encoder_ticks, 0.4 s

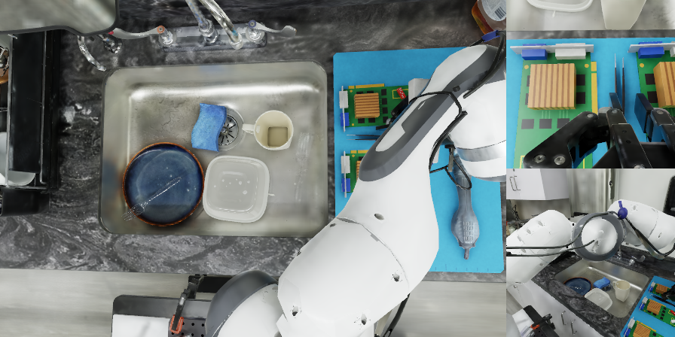R joints -25 57 -28 -61 47 85 35, 581 -340 41, 0 58 -82, 100 -1 0, 21. Camera 444 -185 865, 8 13 -99, 2 -99 -13
1769,2700,1732,1350,2587,3018,2443,21

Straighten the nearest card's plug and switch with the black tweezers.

1778,2704,1735,1332,2587,3038,2437,21
